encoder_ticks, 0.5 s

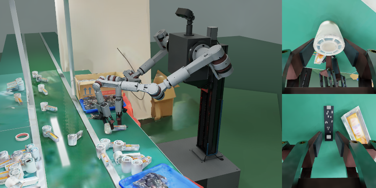R joints 148 -99 -130 -59 31 109 -114, 481 -25 17, 0 0 -100, 40 92 0, 29. L joints -145 -104 143 -41 -53 91 -71, 568 35 46, -25 -19 -95, 46 -89 5, 55. Camera 942 1677 880, -32 -88 -34, -94 34 0
3729,916,564,1376,2401,3289,748,29,402,868,3677,1580,1444,3088,1244,55

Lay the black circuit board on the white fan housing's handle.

3724,919,564,1377,2402,3281,745,24,402,868,3677,1580,1444,3087,1244,50
